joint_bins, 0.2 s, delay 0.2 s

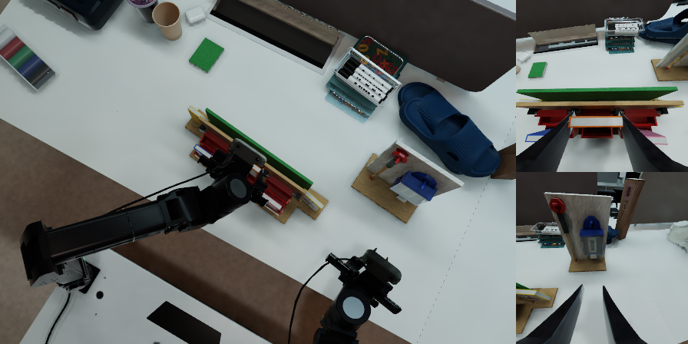R joints 11 64 42 -2 20 6, 376 -293 201, 89 -18 -41, -17 -98 5, 26. L joints -41 102 85 -29 -29 -20, 422 51 175, 75 -5 -65, -11 -99 -6, 63. Camera 248 -73 1126, 17 10 -98, 48 -87 0

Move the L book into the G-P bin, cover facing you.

128 128 128 128 128 128 76 131 125 120 136 134 128 149
